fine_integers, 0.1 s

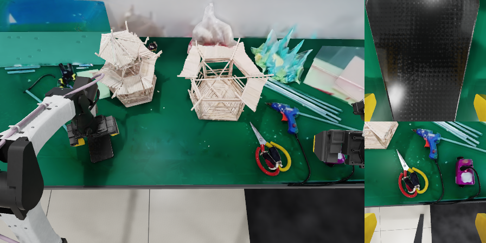R 276 -354 308, 49 0 -87, 1 -100 0, 94. L 372 287 27, -2 0 -100, 36 -93 0, 94. Camera 73 -14 813, 43 2 -90, 5 -100 0
27563,-35430,30810,-30356,-144,-7988,9400,37153,28693,2651,-30883,-5701,308,9400

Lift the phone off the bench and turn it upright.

27566,-35429,30814,-30354,-143,-7991,9400,36626,28778,2373,-30921,-5733,-12,9400
